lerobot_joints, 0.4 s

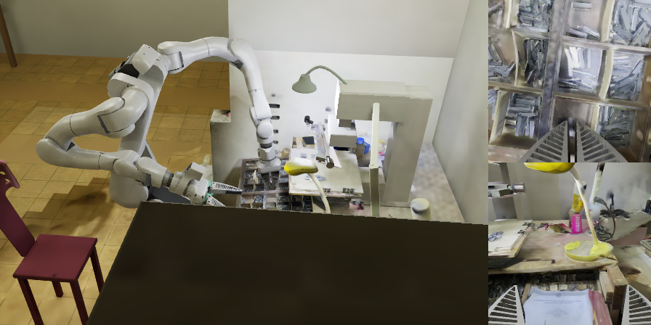R joints -143 5 9 -166 6 -23 7, 357 -261 155, 94 0 -35, -1 -100 -2, 119. L joints -27 34 137 -103 112 -44 5, 465 191 -119, 13 0 -99, 98 17 13, 7. Camera 514 -1551 1217, -8 82 -56, 99 10 0
{"right_j1.pos": -143.0, "right_j2.pos": 5.1, "right_j3.pos": 8.9, "right_j4.pos": -165.9, "right_j5.pos": 5.6, "right_j6.pos": -23.4, "right_j7.pos": 7.4, "right_grip.pos": 99, "left_j1.pos": -27.0, "left_j2.pos": 34.5, "left_j3.pos": 137.3, "left_j4.pos": -102.7, "left_j5.pos": 112.0, "left_j6.pos": -43.9, "left_j7.pos": 5.1, "left_grip.pos": 5}

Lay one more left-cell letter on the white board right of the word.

{"right_j1.pos": -143.0, "right_j2.pos": 5.1, "right_j3.pos": 8.9, "right_j4.pos": -165.9, "right_j5.pos": 5.6, "right_j6.pos": -23.4, "right_j7.pos": 7.4, "right_grip.pos": 99, "left_j1.pos": -26.6, "left_j2.pos": 34.4, "left_j3.pos": 137.4, "left_j4.pos": -102.5, "left_j5.pos": 112.2, "left_j6.pos": -43.6, "left_j7.pos": 4.9, "left_grip.pos": 7}
